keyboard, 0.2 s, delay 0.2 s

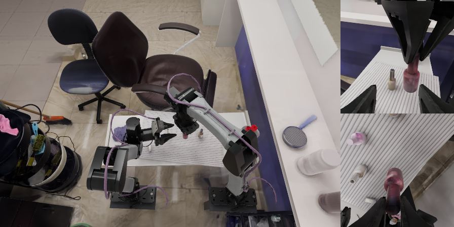R 52 776 333, 4 100 -5, 56 -6 -82, 15. L -6 798 343, 97 9 21, 21 -7 -97, 46. Camera 974, -2 88 48, 100 2 0

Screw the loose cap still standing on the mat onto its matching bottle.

R> d2 f28 s7 x15 L> a6 f2 w1 k4 q2 j3 x8
